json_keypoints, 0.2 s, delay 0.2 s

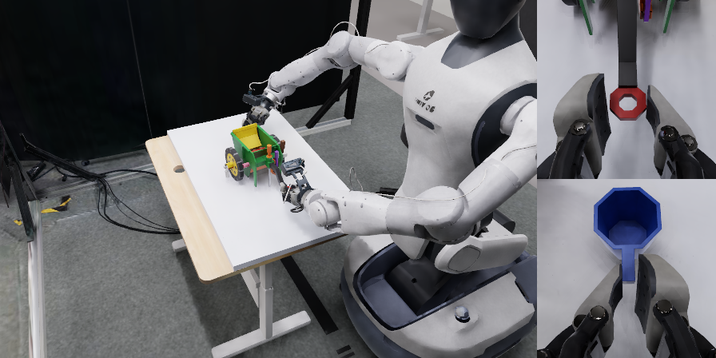R 361 -655 51, 79 29 -54, 34 -94 0, 9. L 390 -236 80, 7 -93 -36, -100 -8 0, 27. Camera 880 695 971, -32 -71 -63, -91 41 0
{"right": {"points": [266.9, -689.4, 116.2, 356.4, -641.1, 50.9, 366.3, -668.2, 50.7]}, "left": {"points": [380.6, -124.2, 123.0, 365.9, -237.7, 80.0, 413.2, -233.9, 79.9]}}

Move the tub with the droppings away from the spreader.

{"right": {"points": [267.7, -690.0, 104.7, 359.2, -646.2, 39.8, 366.0, -665.1, 39.7]}, "left": {"points": [380.3, -124.2, 122.9, 379.3, -236.7, 79.9, 399.2, -235.1, 79.9]}}
